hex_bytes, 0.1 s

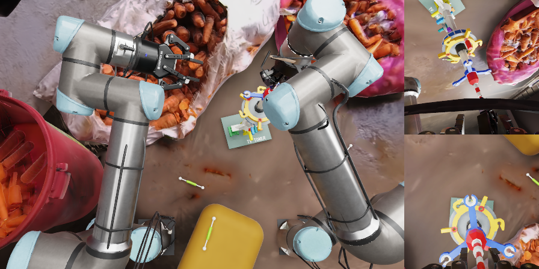R 215 757 337, -2 100 -1, -95 -3 -30, 26. L -15 671 333, 86 51 0, 20 -33 92, 41. Camera 1265, 0 97 24, 100 0 0

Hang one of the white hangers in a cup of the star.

8AB82D7BF7C87F374FB298008008008008008008A9
